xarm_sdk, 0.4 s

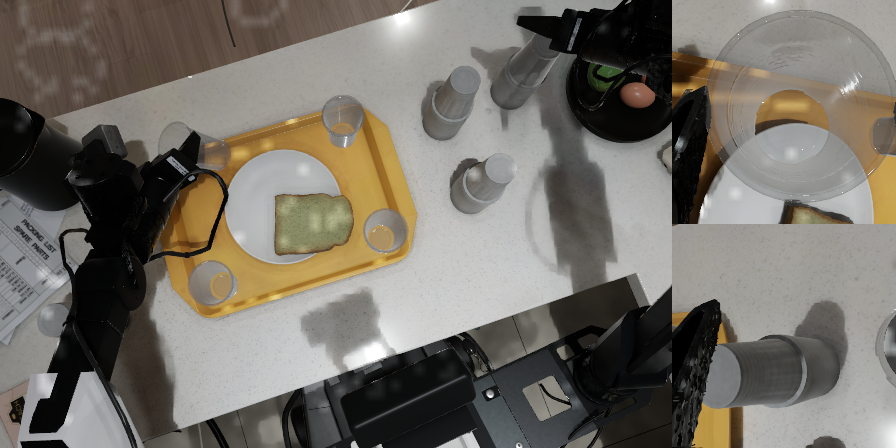R 478 -385 234, 73 23 -64, -16 -86 -49, 71. L 535 146 186, 70 -39 -59, -4 -86 51, 70. Camera 239 30 865, 16 -7 -99, -40 -92 0
right.set_servo_cartesian([477.6, -385.3, 234.2, -142.7, -36.1, -34.5])
right.set_gripper_position(596)
left.set_servo_cartesian([534.8, 146.2, 185.8, 139.4, -38.4, 25.1])
left.set_gripper_position(589)

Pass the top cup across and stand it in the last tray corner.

right.set_servo_cartesian([478.0, -406.1, 227.6, -155.0, -43.1, -25.9])
right.set_gripper_position(588)
left.set_servo_cartesian([543.8, 160.5, 169.1, 153.3, -45.1, 12.8])
left.set_gripper_position(577)
